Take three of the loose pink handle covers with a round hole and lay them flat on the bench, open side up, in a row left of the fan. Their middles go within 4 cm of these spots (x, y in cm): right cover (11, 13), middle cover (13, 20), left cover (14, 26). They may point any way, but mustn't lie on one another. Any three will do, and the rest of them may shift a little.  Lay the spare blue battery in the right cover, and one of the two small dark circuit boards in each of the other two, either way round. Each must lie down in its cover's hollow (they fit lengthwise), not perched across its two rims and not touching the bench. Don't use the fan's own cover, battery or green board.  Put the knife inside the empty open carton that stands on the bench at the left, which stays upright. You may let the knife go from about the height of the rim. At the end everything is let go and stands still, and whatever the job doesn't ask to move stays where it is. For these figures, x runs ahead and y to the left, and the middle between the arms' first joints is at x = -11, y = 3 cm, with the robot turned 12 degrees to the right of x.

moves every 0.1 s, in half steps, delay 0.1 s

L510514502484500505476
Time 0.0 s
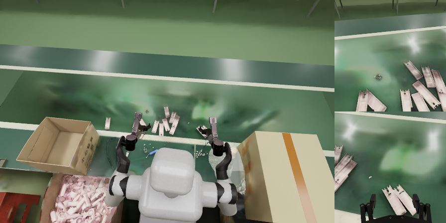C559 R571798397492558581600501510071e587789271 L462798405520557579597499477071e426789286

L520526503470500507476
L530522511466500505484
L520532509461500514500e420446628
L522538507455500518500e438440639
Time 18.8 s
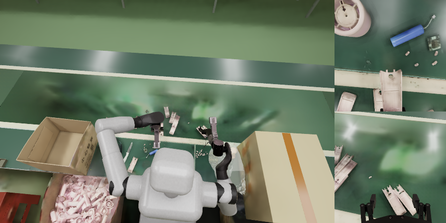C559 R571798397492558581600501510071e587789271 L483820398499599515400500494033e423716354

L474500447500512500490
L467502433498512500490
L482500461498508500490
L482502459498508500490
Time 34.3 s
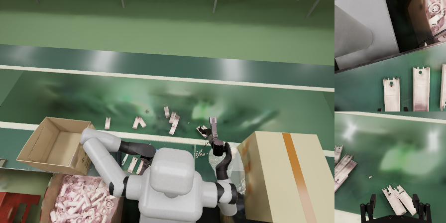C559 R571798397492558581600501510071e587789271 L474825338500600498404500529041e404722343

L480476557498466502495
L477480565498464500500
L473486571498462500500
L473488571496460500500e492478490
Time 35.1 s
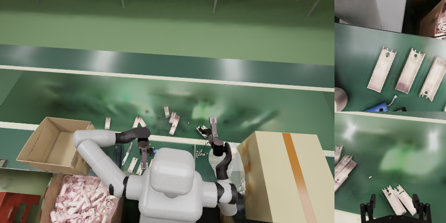C559 R571798397492558581600501510071e587789271 L467819357501600492401500486036e400716339

L489496527500486500500
L491498522500488500500
L491498522498488500500e504486502
L489496525500488500500e506484504
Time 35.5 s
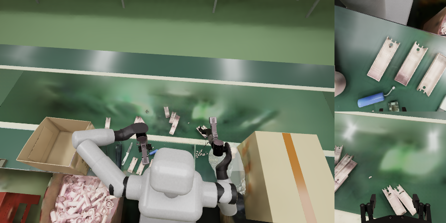C559 R571798397492558581600501510071e587789271 L465819362502600490403500476036e399716338

L491496520500490500500
L493498516500490500500
L493498516500492500500
L493498516500492500500
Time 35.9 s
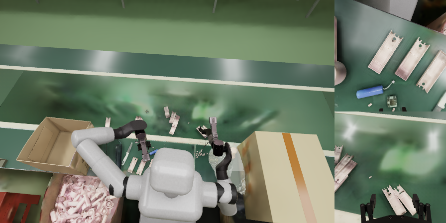C559 R571798397492558581600501510071e587789271 L463818365503599490405500470036e400714339

L495498516500492500500
L496498510
L498500506
hold
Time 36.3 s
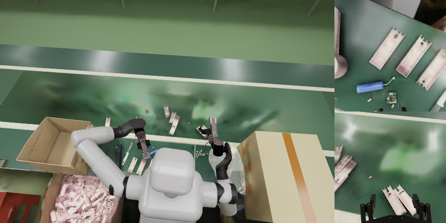C559 R571798397492558581600501510071e587789271 L463818367504599490406500467036e400715339

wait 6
L498516502
L498534504500498500500
L496554504
L496564504498498502500
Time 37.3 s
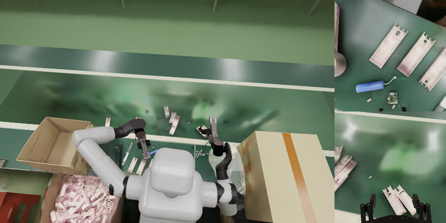C559 R571798397492558581600501510071e587789271 L463824369504600491406501466036e401717340

L496556498
L498542496
L498530496
L498522496e498520498
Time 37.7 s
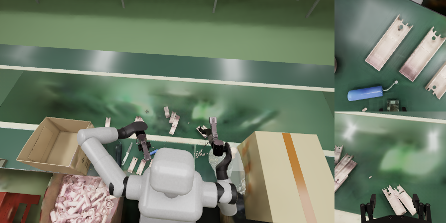C559 R571798397492558581600501510071e587789271 L462833369503599490406500465036e404721343

L500514498e496516496
L500510498
L498504500500498500478
L500502500500498500478
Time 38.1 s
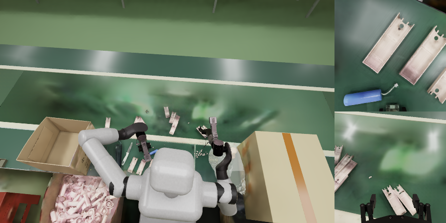C559 R571798397492558581600501510071e587789271 L462835368503599490406499465029e404723343

L500500500500500500486
L500500500500500500493
L500500500500500500493
L500500500500500500493
L500488500
L500474500
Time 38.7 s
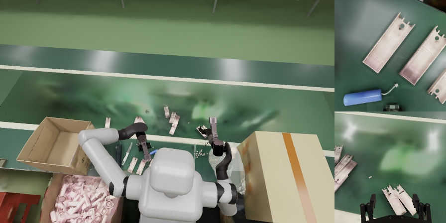C559 R571798397492558581600501510071e587789271 L462834368503599490407499464022e403722342

L502456502
L502446502
L502464502
L500486502
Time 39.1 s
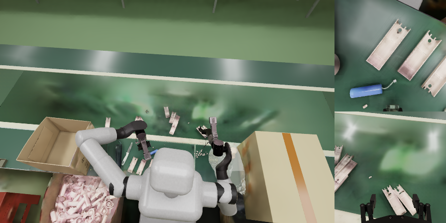C559 R571798397492558581600501510071e587789271 L462826368503599490407499464022e402720341

hold
hold
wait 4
L500484492500512500490
L497466482500522498490
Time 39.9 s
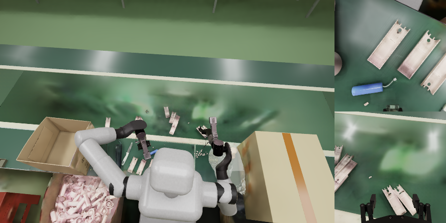C559 R571798397492558581600501510071e587789271 L462825367503599489405499468022e400718340

L496466464502530498490
L492476448502534500490
L491486434500536500490
L491494434500536500490
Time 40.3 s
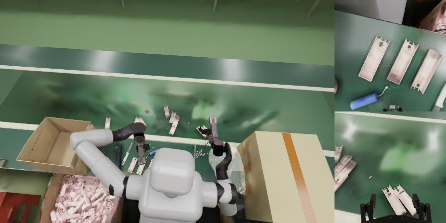C559 R571798397492558581600501510071e587789271 L461819358501600490400500491021e397716336

L493502432498536500490
L493506432498536500490
L493520438500534498490
L493532440500534498490
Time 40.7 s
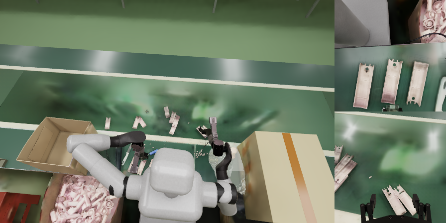C559 R571798397492558581600501510071e587789271 L459821346498600491402500518021e394717333

L494542456496526500490
L499548476496520500490
L500540492498510500490e504536504
L500528492e498536496
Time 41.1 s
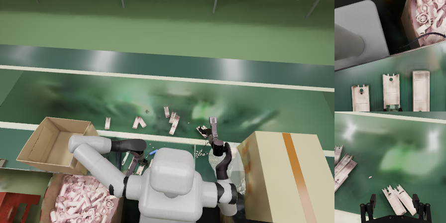C559 R571798397492558581600501510071e587789271 L458829340497599491406500533021e395720333

L500518496
L500512500
L500506502500500500514
L500504502500500500513
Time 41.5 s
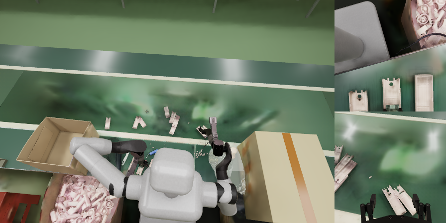C559 R571798397492558581600501510071e587789271 L458832340497599490405500533024e394724333

L502502500500500500510
hold
hold
hold
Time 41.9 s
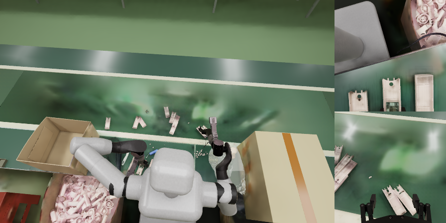C559 R571798397492558581600501510071e587789271 L458832340497599490406500533034e394723333

hold
L500488502
L500474502
L502456506
L502446510
L502466510
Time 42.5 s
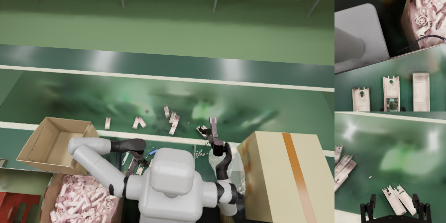C559 R571798397492558581600501510071e587789271 L458825340496599489405500532034e393722332

L502488506
hold
hold
L501498522504494500500
L502498544508490498500
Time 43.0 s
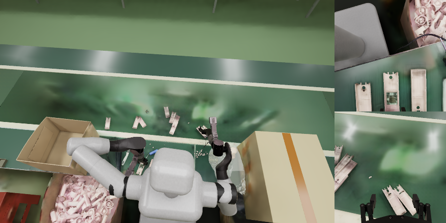C559 R571798397492558581600501510071e587789271 L458823342497599490405500531034e393720331

L501498564512486495500
L501496572512484495500
L501496568510484498500
L501496570510484498500
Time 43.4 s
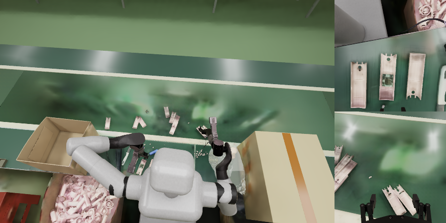C559 R571798397492558581600501510071e587789271 L459823355500600498402501521034e393720331

L503498574512484497500
L501496578514482497500
L502498548508490498500
L502498546506490500500
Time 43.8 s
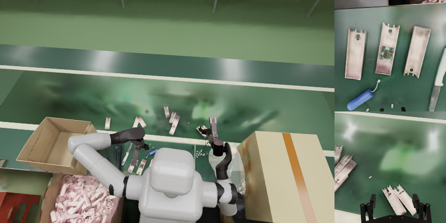C559 R571798397492558581600501510071e587789271 L459822368502600506401501511034e395719334

L503498562510486500500
L501498576512482497500
L502500546508488498500
L502500546508490500500
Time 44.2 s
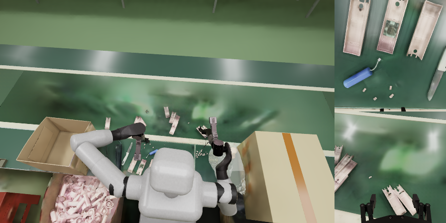C559 R571798397492558581600501510071e587789271 L459821380502599512400502501034e398720337

L503500562510486500500
L501498574512484499500
L502498546506490500500
L502498546506490500500e513514511
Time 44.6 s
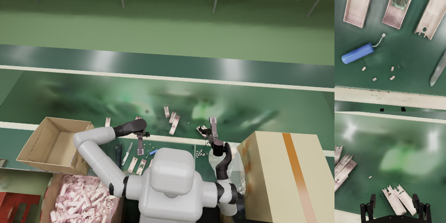C559 R571798397492558581600501510071e587789271 L460821392500598519400502492034e401721340

L501498564510486502500e519518517
L501500574512482501500
L502500546508490500500
L502500544508490500500
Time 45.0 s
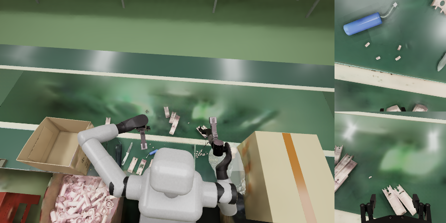C559 R571798397492558581600501510071e587789271 L460820403498597525401502483034e405723344

L501500562510486502500
L503498574512484501500
L504500546506488502500
L504500546506488502500
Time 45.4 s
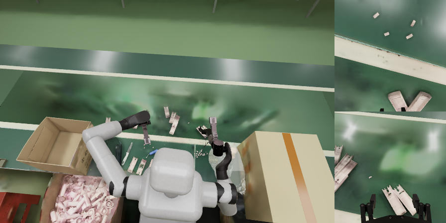C559 R571798397492558581600501510071e587789271 L460820415494595531404503474034e410724347

L503500562510486502500
L501498572512484503500
L502500546506490502500
L502498546506490502500
